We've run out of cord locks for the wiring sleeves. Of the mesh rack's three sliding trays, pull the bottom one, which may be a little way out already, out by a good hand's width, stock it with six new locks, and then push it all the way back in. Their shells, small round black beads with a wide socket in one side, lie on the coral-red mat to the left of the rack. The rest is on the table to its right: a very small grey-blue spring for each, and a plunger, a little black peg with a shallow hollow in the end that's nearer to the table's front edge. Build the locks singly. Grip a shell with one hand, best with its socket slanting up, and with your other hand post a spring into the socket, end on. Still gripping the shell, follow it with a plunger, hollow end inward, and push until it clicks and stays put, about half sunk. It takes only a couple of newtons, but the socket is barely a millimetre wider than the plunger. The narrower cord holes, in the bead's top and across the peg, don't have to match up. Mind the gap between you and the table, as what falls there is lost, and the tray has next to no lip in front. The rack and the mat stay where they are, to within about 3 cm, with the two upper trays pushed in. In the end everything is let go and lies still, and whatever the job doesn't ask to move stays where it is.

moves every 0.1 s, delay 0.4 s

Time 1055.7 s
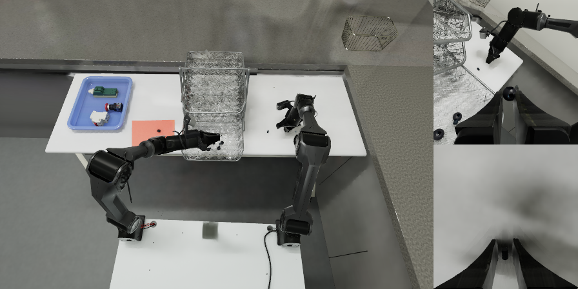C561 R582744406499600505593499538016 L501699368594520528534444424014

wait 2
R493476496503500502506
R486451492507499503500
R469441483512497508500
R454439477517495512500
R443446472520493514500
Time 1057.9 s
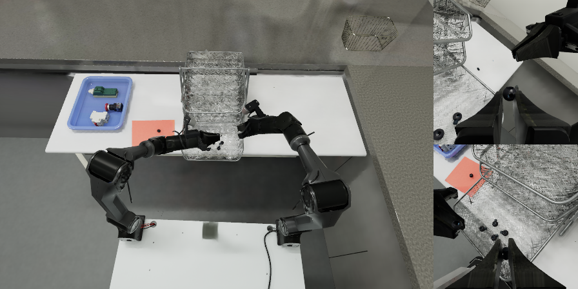C561 R517694378437568537569527567006 L501699368594520528534444424014

R486503489497496508500
R490505489498498507500
R491499494499499507500
R491493497499499507500
R491488499499499507500
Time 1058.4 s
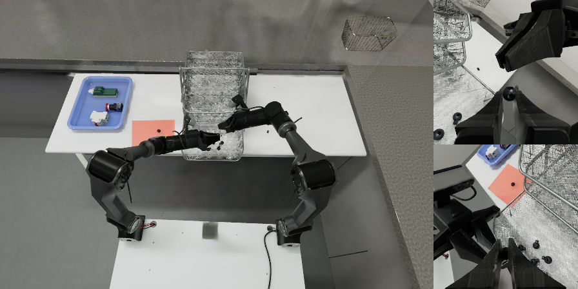C561 R500692377421558517550547573006 L501699368594520528534444424014

R491488498499499507500
R491488498499499507500
R491488498499499507500
R493490498499499506500
R495493498499499504500
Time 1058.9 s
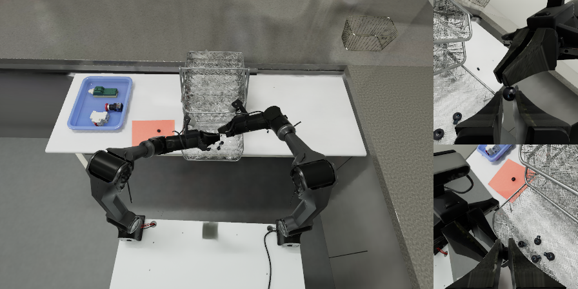C561 R500696375420558516550548573006 L501700368594520528534444424014

R497495498
R498497499
R499498500
hold
hold
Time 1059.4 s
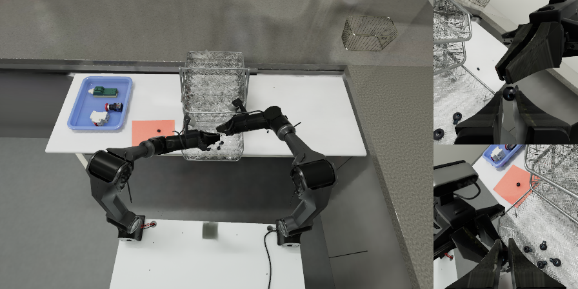C561 R499694375417554516547551572006 L501700368594520528534444424014

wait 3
R500501499
R499502498
R499503497
R500504497
R501506497
R501507496
R501506496
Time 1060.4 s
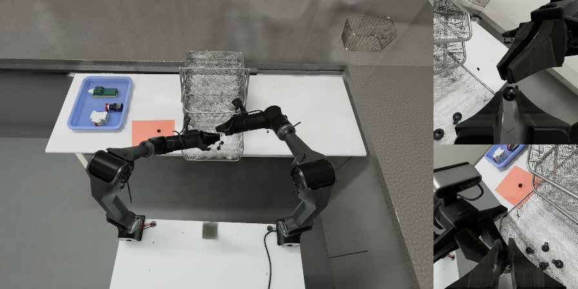C561 R498693375417553515546551573006 L501700368594520528534444424014

R501506497
R501506497
R500506497
R499506497
R499506497
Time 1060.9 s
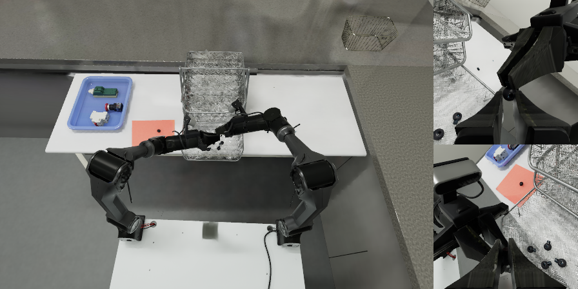C561 R498694374416553515546552572006 L501700368594520528534444424014

R499506498
R498506498
R497505498
R496505499
R496505498
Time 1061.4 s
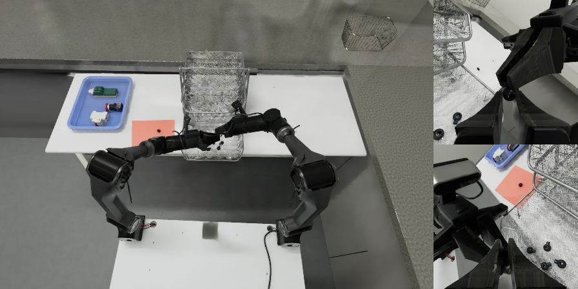C561 R498694374417553516546551572006 L501700368594520528534444424014

R496505498
R497506498
R497505498
R497505498
R497505498
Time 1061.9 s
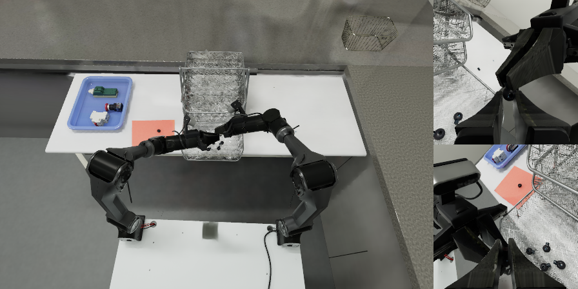C561 R497694374417553517547551572006 L500700368594520528535444425014

R497505497
R497505497
R498504497
R498503497 L501498499
R499502497 L501497499
R499502497 L501498499
R501502497 L501498499
R503502496500500501500 L501497499
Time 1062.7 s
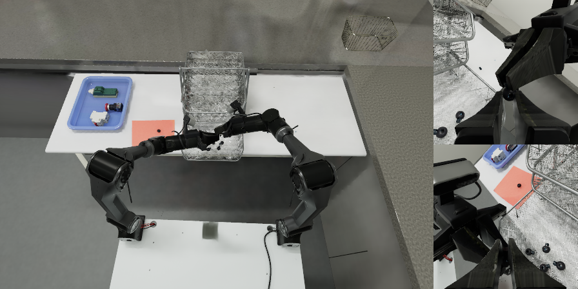C561 R497695375417553517547550572006 L500700369593521529536444425014

R503502496501501503500 L501498499
R504502496502503505500 L501498499
R504501496504505507500 L501496500
R505500496505506508500 L501496500
R505501496505506509500 L501496500
R505501495505505509500 L501496500
R505501495505504508500 L501496500
R505502495505504507500 L501497501
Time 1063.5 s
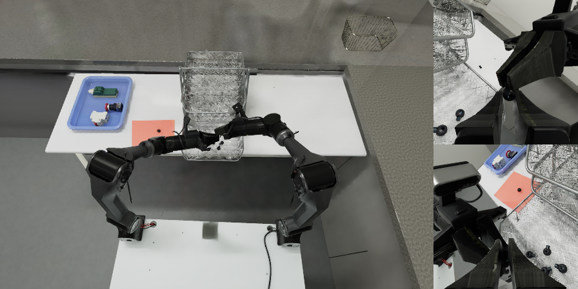C561 R497696374415547522547551572006 L500701368593522528536444425014

R504502495504503506500 L501497501
R504502495503502504500 L501497501
R503502495502501502500 L500497501
R503503494 L500498500
R503504494
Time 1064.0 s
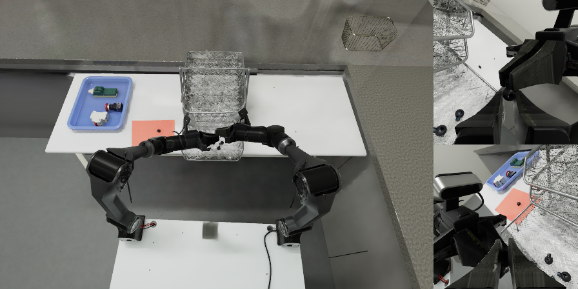C561 R498695374412534534547552571006 L500701368594522528535444425014

R503504494
R502504494
R502504495
R502504495
R502504495
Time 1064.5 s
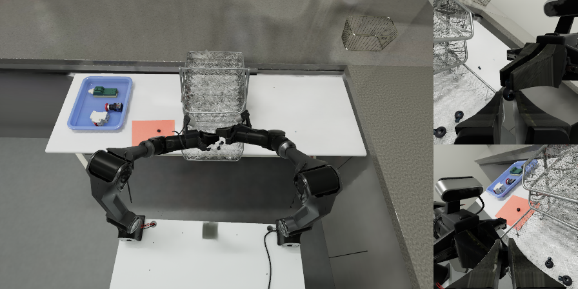C561 R498695374412531536547552571006 L500700368594521528535444425014

R503504495500498500500
R504504494501499500500
R504503494501499501500
R505503494501500502500
R504503495
R504503495
R503503496
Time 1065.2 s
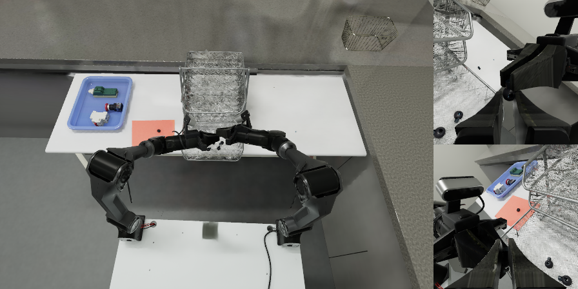C561 R499695374412530537548551571006 L500700368594521528535444425014

R503503496
R503503496
R502503497
R502503498
R501502499 L499501502
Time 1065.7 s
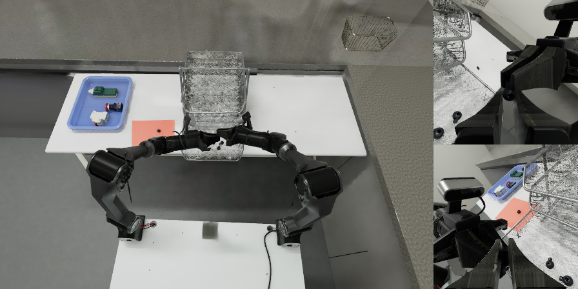C561 R499695373412528538547552571006 L501700368594521527534444425014

R500502498 L499501502
R500502499 L499500502
L499500502
R500501500 L499501502
R500500501 L499501502
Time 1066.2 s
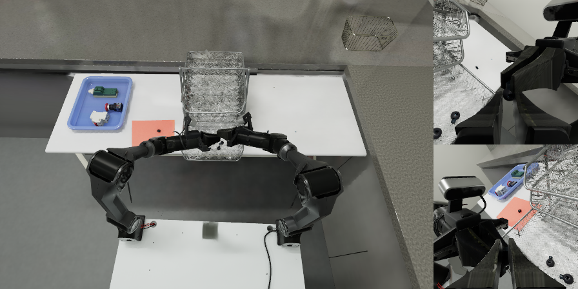C561 R499695372411527537546552572006 L501700367594521527534444424014

R500499501500499499514 L499500502
R500498502500499499511 L499500502
R499496503500500500505 L499501501
R498493504
R498489507
R498485510
R498480514 L500502499
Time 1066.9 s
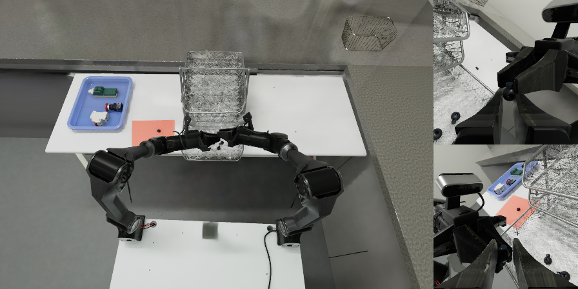C561 R500696372412529537547551572017 L501700367594520527534444424014

R498476517 L500504498
R522487518501506488500 L497512500506493511490
R545498518502512476500 L493519502513487522490
R564504520504518467500 L488527504517483533490
R571505521506521465500 L485531505517484538490
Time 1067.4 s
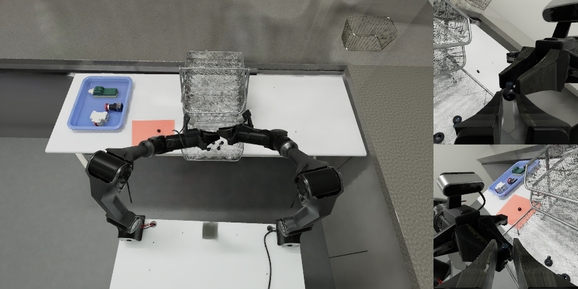C561 R499694373411531535546551573017 L500698369594519528534445424014

R576506525505524467500 L483535505513487543490
R580507530505527470500 L482536504509489545490
R584510538498532477500 L482534504502493546490
R586512545493536483500 L481532503498496547490
R586515551486540491500 L480531502490499545490
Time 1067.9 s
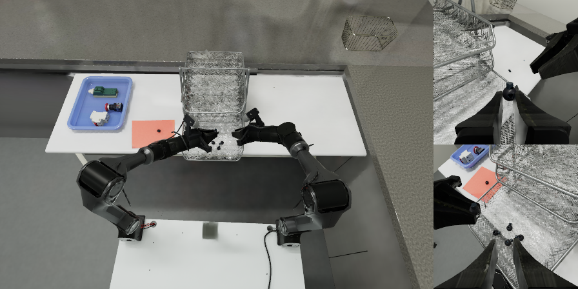C561 R518699374433562541568529567017 L497701373577537552562476425014

R584521552481542496500 L480535500483503545490
R583524552480543498500 L480537498476507541490
R582524551481543497500 L479536497472509538490
R582524550484543494500 L478535497469512531490
R581523549487542492500 L475534497468512526490
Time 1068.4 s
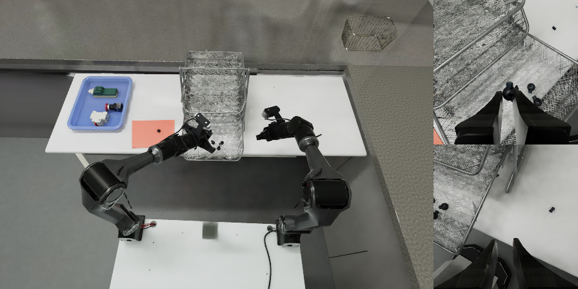C561 R549711381471587539593516533017 L490709377541569559573515433014

R572518545492537490500 L475534496471512519490
R563513540496532489500 L476535493474512515490
R547507534501523490500 L479537491481509512490
R536503529504517491500 L482538489487507510490
R524501524506511493500 L484531488492504509490
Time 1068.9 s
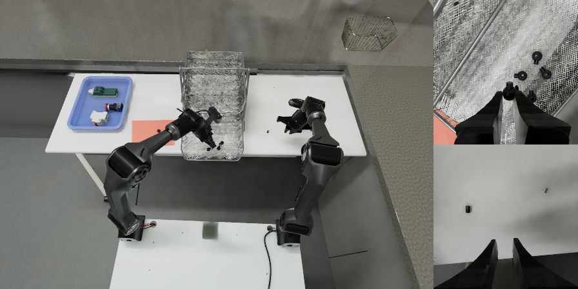C561 R580727394491599511596511473017 L487718379517595526558511420014

R516500522507507495500 L485524488494503509490
R511499520507504496500 L484517488495503509490
R509498520508503496500 L483514487495503509490
R508493519508502496500 L483512486495503509490
R508490520509501495500 L483511486495503509490
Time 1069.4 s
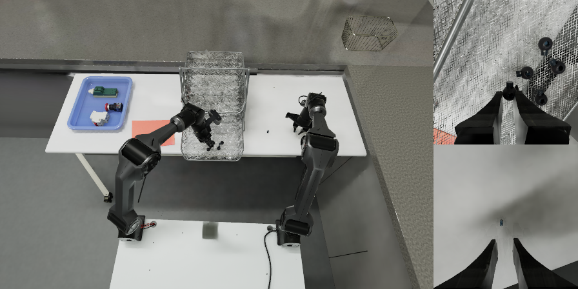C561 R592738399500600499586499449017 L486729380514599509552500415014

R508486520510501495500 L484510487495503509490
R508483520511501495500 L484510487495503509490
R508482521511501495500 L486508489496503508490
R508482521511501495500 L490506492497502506490
R508482521511501495500 L494503495498501503490
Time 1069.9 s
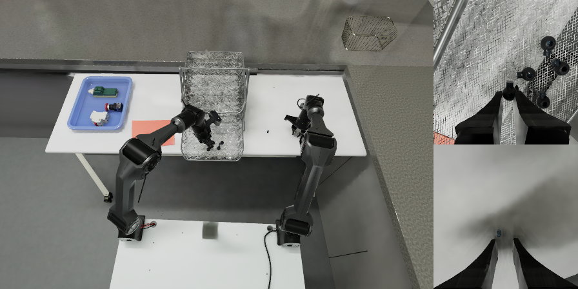C561 R592743399500600495585498447017 L485730380514599509552501415014

R509482520511501495500 L497502497
R508484518510500496500 L499501498
R506486515508500497500
R504490509505500498500
R502495504503500499500
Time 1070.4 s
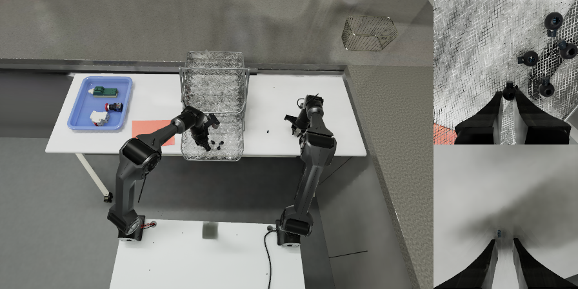C561 R593743400501600495585497447017 L482732378507600506550501414014

R501498502
hold
hold
hold
hold
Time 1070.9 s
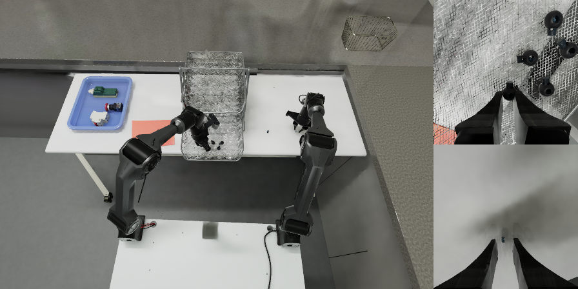C561 R594739404504600503585498447017 L481732378507600505550501414014

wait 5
L500500500500500500515
L500500500500500500514
L500500500500500500510
hold
hold
hold
L491477499500492500500
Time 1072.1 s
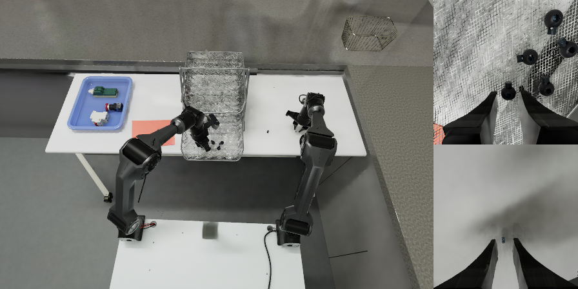C561 R594739404504600503585498447017 L481732378507600505550501414026

L483455498501484500500
L468456499501466501500
L457467503503451501500
L450484504503442500500
L448493502503439500500
L449496506504439499500
L449496510505438498500
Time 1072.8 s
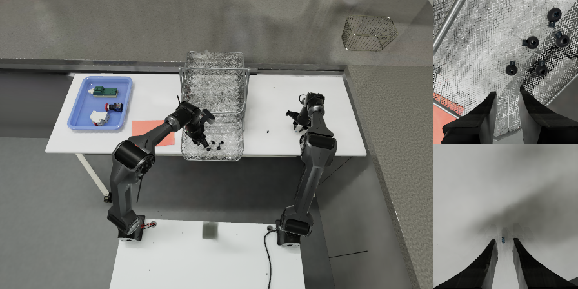C561 R594739404504600503585498447017 L476722376505600506568501426027

L446502519503438498500
L444508526502438497500
L444518539499443496500
L445527550496447495500
L452528550496457494500
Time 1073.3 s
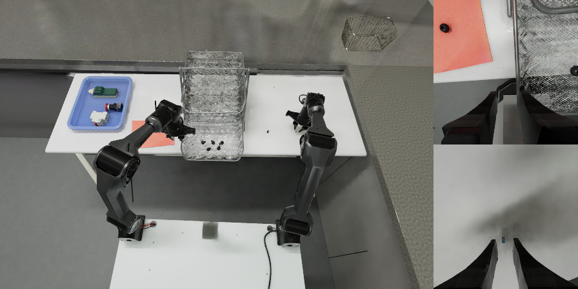C561 R594739404504600503585498447017 L454718378497599509599502512027

L459526543496464494500
L472521529497475496500
L483517520498483497500
L493516510498490498500
L499516505498494499500
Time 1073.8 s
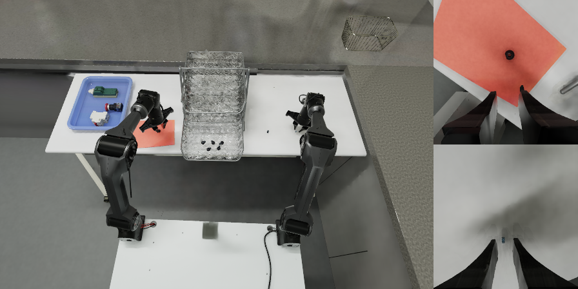C561 R594739404504600503585498447017 L435727396497600505572499570027

L502515503499497499500
L503513504
L502510504500498500500
L502508502
L501504500
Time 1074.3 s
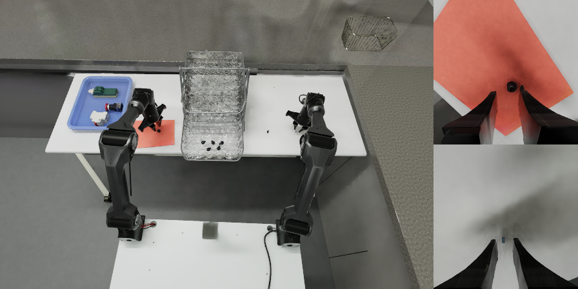C561 R594739404504600503585498447017 L429735402500600499557501582027

hold
L502499502
L501499501
L501499501
L501499501
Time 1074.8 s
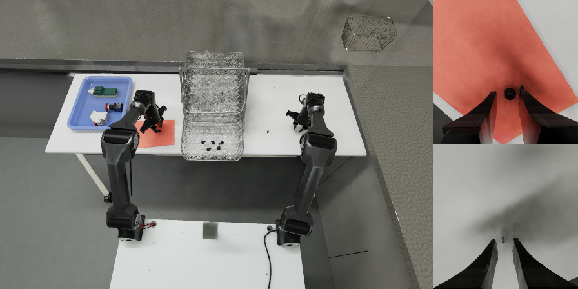C561 R594739404504600503585498447017 L430739402500600499556501583027

hold
hold
hold
hold
hold
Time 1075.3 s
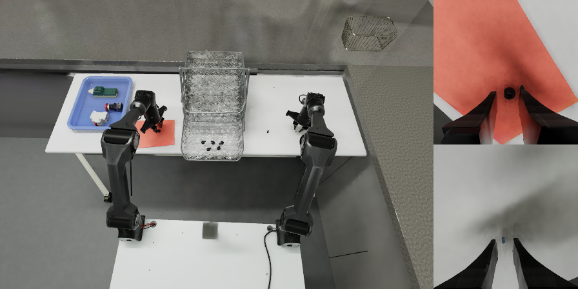C561 R594739404504600503585498447017 L430739403500600499555501584027

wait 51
L501504500
L501509500
L501512500
L501515498
L501517496
L500517495
L500514495
L500511496
L500509496
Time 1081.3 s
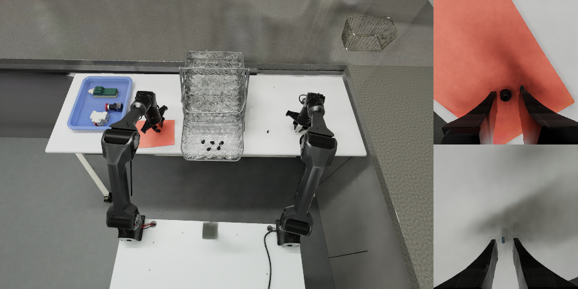C561 R594739404504600503585498447017 L430740404500600501555499583027

L500509496
L500509496
L500508496
L500507496
L500504497
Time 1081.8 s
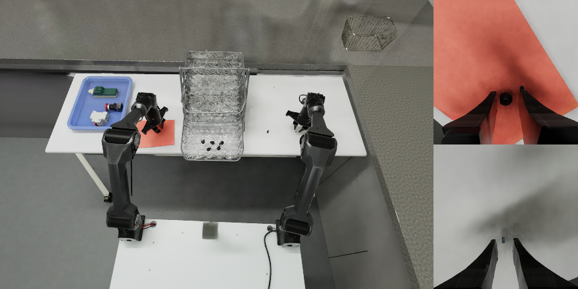C561 R594739404504600503585498447017 L430742403500600501555499583027

L500502498
hold
hold
hold
hold
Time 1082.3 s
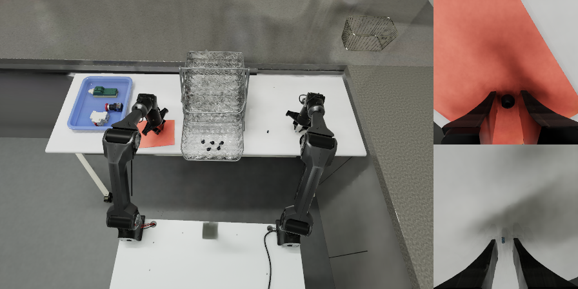C561 R594739404504600503585498447017 L430743403500600500555500584027

hold
L500501499500499500481
L500501499500499500481
L500501500500499500491
L501501501500500500495
L501501501500500500495
L501501501500500499495
L501496502500500500504
L501491502
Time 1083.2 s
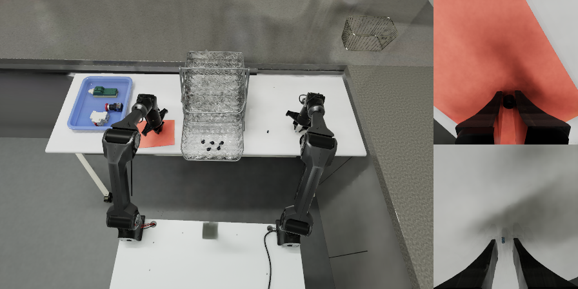C561 R594739404504600503585498447017 L430744402499600499554501584013

L501491502500518500500
L501491502500535500500
L500492502500549501500
L499492502501554501500
L499493502501555501500
L499495502501555501500
L499497502501537501500
L499498502501520500500
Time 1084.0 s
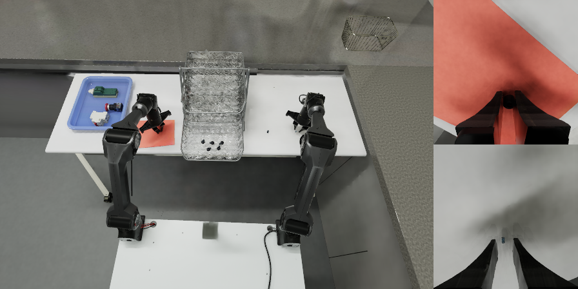C561 R594739404504600503585498447017 L431743402499600499585501553013

L499499502501507500500
L498499502
L499498502501501500515
L499498502501501500515
L499498502501501500509
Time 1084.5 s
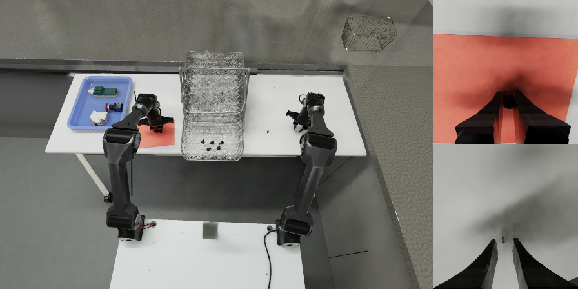C561 R594739404504600503585498447017 L431743401499600499600501509013

L499498501
L499498501
L499498501
L500491500500483499500
L500484499500464499500
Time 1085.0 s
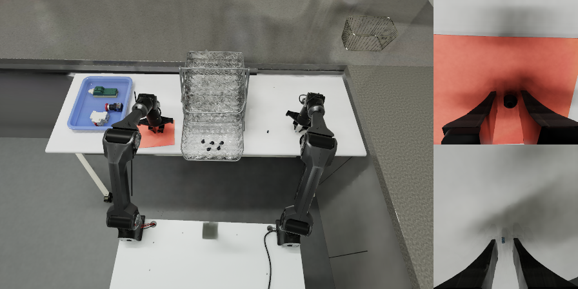C561 R594739404504600503585498447017 L430743401499600499600501508027

L496481499500449499500
L492478499501444499500
L494481500501443499500
L497485500501443499500
L500492501500443499500
L503496502500443499500
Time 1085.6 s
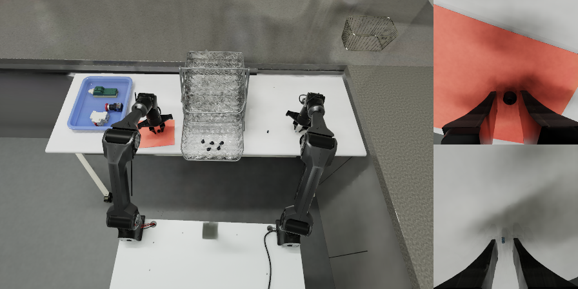C561 R594739404504600503585498447017 L431742401499600499590501543027

L505498503500443499500
L505501503500443499500
L504501502500461499500
L502499502500479499500
L501497502500493500500
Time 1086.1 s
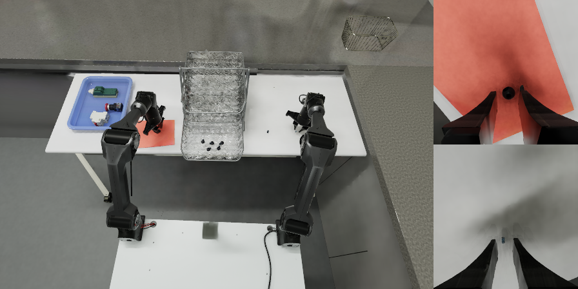C561 R594739404504600503585498447017 L430740403500600500533500594027

L500497501
L500497501
L500497501
L500497500
L500498499
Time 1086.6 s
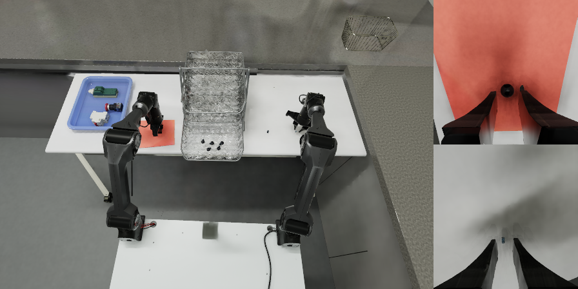C561 R594739404504600503585498447017 L431741403501600500493500600027

L500499498
hold
hold
hold
hold
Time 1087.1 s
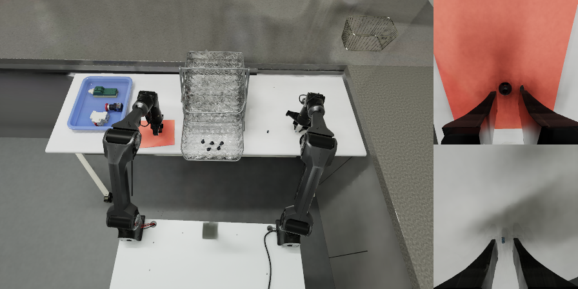C561 R594739404504600503585498447017 L432740404501600500491500600027

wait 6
R499504500 L500503499500499500500
R498507501500498500500 L501507498500498500500
R498510502 L501509498
R498511502 L501511499
R498512501 L500511500
R497512500 L500510500
R497509500 L500507500
